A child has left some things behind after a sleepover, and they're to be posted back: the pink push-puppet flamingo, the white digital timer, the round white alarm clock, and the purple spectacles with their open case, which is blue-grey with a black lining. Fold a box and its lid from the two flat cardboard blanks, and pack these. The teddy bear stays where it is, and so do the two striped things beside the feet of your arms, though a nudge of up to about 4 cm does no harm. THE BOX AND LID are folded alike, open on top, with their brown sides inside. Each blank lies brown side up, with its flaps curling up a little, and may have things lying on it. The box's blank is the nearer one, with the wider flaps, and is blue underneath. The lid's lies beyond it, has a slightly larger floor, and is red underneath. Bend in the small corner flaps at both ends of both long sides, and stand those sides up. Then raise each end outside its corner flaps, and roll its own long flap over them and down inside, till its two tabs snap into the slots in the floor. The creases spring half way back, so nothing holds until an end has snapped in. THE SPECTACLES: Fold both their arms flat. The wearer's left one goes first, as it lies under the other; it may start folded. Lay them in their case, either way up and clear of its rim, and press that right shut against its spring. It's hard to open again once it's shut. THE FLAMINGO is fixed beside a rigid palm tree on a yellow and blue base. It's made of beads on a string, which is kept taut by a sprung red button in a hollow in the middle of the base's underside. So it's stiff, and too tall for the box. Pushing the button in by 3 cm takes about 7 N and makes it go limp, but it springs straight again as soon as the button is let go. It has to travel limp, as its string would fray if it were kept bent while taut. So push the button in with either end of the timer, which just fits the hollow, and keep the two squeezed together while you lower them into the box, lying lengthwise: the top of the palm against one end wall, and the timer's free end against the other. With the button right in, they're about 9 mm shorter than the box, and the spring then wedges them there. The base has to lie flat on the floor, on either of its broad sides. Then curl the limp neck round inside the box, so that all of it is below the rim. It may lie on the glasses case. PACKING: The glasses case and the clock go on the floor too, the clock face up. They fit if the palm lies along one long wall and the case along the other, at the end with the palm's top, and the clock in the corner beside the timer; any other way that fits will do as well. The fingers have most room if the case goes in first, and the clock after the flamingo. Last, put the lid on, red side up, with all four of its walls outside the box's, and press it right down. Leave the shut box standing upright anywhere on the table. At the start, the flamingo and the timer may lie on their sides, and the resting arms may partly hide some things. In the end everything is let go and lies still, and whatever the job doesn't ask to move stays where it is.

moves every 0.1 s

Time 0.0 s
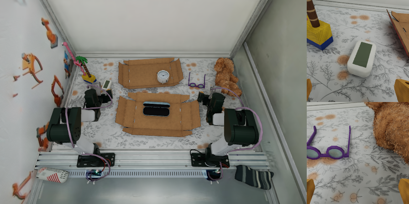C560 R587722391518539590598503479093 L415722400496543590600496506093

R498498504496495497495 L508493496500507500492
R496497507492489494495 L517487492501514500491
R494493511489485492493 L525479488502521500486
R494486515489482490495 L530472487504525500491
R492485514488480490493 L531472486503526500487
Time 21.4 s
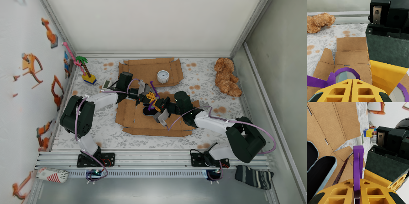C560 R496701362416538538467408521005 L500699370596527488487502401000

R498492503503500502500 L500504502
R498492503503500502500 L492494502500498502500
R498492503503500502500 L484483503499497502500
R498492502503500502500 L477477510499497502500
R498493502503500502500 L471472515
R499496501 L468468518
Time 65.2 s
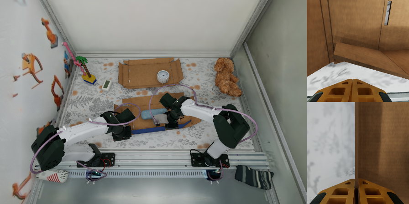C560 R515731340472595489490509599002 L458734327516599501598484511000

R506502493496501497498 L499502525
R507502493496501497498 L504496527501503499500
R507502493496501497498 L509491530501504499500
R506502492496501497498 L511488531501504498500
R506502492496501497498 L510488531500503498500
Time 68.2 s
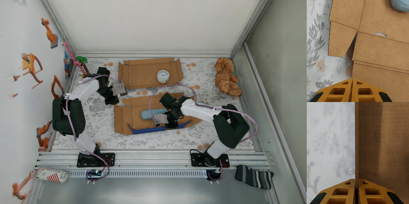C560 R515731340472595489490509599002 L444720377535594503527493404000

R506502492496501497498 L497498512503530491500
R507502493496501497498 L497498512503530491500
R507502493496501497498 L497498511502530490500
R506502493496501497498 L497499510502530490500
R506502492496501497498 L496499509502530490500
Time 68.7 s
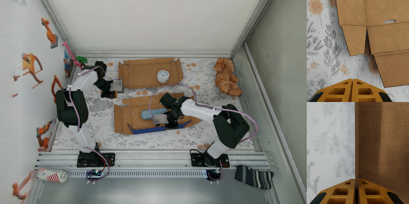C560 R515731340472595489490509599002 L441719386538592499493501400000

R506502492496501497498 L501511502500522491500
R506502493496501497498 L505520497497514492500
R507502493496501497498 L508525493496508492500
R507502493496501497498 L508522493495505492500
R506502493496501497498 L508522495496503492500
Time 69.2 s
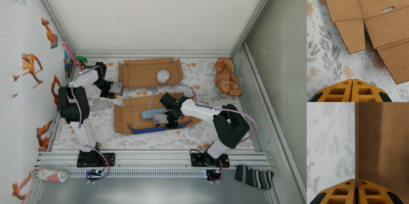C560 R515731340472595489490509599002 L441724387539592495479503402000

R506502492496501497498 L509520498496502492500
R506502492496501497498 L509521497496502493500
R506502493496501497498 L508520497496502493500
R507502493496501497498 L508518495496502493500
R506502493496501497498 L508517495495502493500
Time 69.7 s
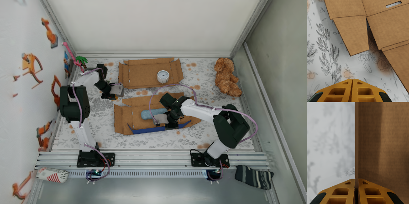C560 R515731340472595489490509599002 L441729388539592496479504402000

R506502493496501497498 L508518495495502493500
R506502492496501497498 L509518495495502493500
R506502493496501497498 L508515494495502493500
R506502493496501497498 L508511494495502493500
R506502493496501497498 L508509493495502493500
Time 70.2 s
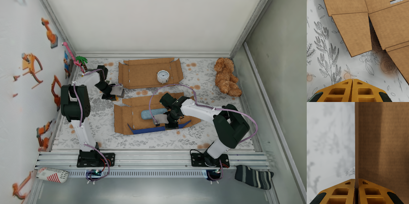C560 R515731340472595489490509599002 L441731388539592496479504402000

R506502493496501497498 L508509493495502493500
R506502493496501497498 L508509493495502493500
R506502493496501497498 L508509492495502493500
R506502492496501497498 L508509492494502493500
R506502493496501497498 L508509492494502493500
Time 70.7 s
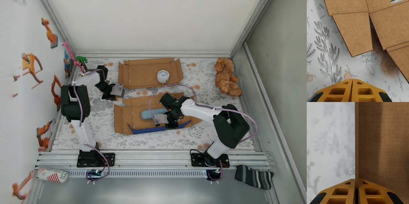C560 R515731340472595489490509599002 L441731389539592496479505402000

R506502493496501497498 L508508492494502493500
R507502493496501497498 L508508492495502493500
R506502493496501497498 L508508492495502493500
R506502492496501497498 L508508492495502493500
R506502492496501497498 L508507492495502493500
R506502493496501497498 L508507492495502493500
R507502493496501497498 L507507493495501494500
R506502493496501497498 L506506494495501494500
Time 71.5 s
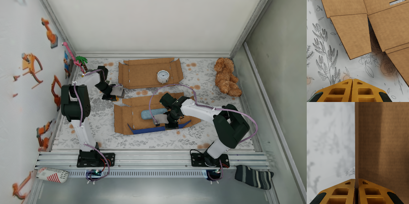C560 R515731340472595489490509599002 L441732388540591495479504402000

R506502493496501497498 L506506494495501494500
R506502492496501497498 L506506494495501495500
R506502493496501497498 L505505494496501495500
R506502493496501497498 L505504494496501495500
R506502493496501497498 L505504494496501495500
R506502493496501497498 L505504494496501495500
R506502493496501497498 L505504494496501495500
R506502493496501497498 L505504494496501495500
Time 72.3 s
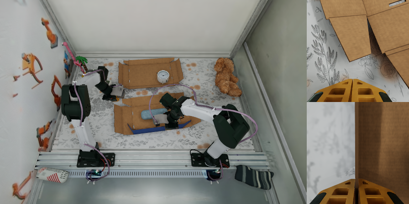C560 R515731340472595489490509599002 L442733388542591494478504402000

R506502493496501497498 L504504495496501496500
R506502493496501497498 L503503495496500497500
R506502493496501497498 L501501496497500498500
R506502493496501497498 L500499496
R506502493496501497498 L500499496
